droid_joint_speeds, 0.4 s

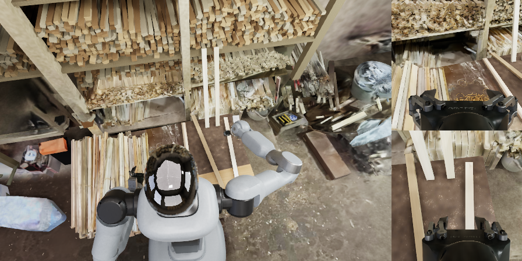R joints -24 40 -39 78 93 -41 27, 549 -327 179, 37 4 -93, 6 -100 -2, 55. L joints 121 -74 -31 -125 -14 16 -3, 315 225 267, 83 -11 -55, -13 -99 1, 102. Camera -174 -48 1597, 47 -3 -88, -6 -100 0

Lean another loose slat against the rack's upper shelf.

[0.71, 0.31, -1.46, -0.64, 0.78, 0.00, -0.33, 0.45, 0.00, 0.00, 0.00, 0.00, 0.00, 0.00, 0.00, 0.00]
